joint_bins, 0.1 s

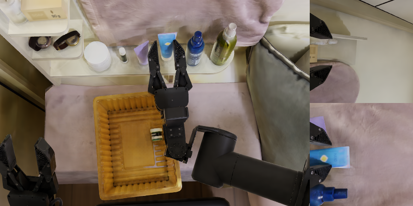R joints -27 -28 76 -94 -25 -20 -65, 501 -25 207, 99 8 11, 9 -100 -3, 39. L joints 32 33 -13 -99 -18 -77 46, 255 244 345, 68 -8 72, -12 -99 0, 55. Camera 165 -4 950, 25 1 -97, -2 -100 -2

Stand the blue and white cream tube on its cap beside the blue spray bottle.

128 129 128 129 129 128 128 5 128 128 128 128 128 128 128 128
